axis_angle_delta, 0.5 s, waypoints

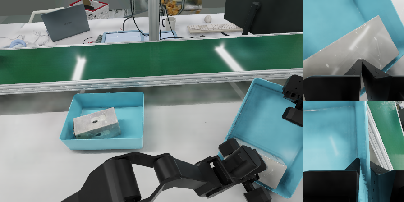R 403 -424 248, 73 -3 -69, 60 -46 66, 2. L 219 -284 104, 33 -79 -52, -94 -30 -14, 0. Camera -20 26 715, 66 1 -75, -2 -100 -3

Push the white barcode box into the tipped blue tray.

right position: 1.7 -1.4 -2.5; rotation: 0.58 0.82 0.00 6.6; gripper: 0.0
left position: 0.8 -0.4 0.0; rotation: 1.00 0.07 -0.04 0.5
